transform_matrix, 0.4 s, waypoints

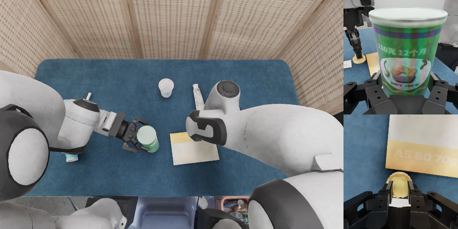R 458 -121 39, -1 0 -100, -39 92 0, 23. L 317 115 118, -15 -93 -34, -99 16 0, 65. Camera 170 14 861, 34 4 -94, 15 -99 2
right matrix: -0.920 -0.393 -0.009 0.458 -0.393 0.920 -0.001 -0.121 0.008 0.003 -1.000 0.039; gripper: 0.023
left matrix: -0.057 -0.987 -0.150 0.317 -0.332 0.160 -0.930 0.115 0.942 -0.003 -0.337 0.118; gripper: 0.065

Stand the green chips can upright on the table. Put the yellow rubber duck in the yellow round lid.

right matrix: -0.919 -0.393 -0.007 0.458 -0.393 0.919 0.005 -0.121 0.004 0.007 -1.000 0.036; gripper: 0.000
left matrix: -0.058 -0.987 -0.152 0.317 -0.333 0.163 -0.929 0.115 0.941 -0.003 -0.338 0.117; gripper: 0.025
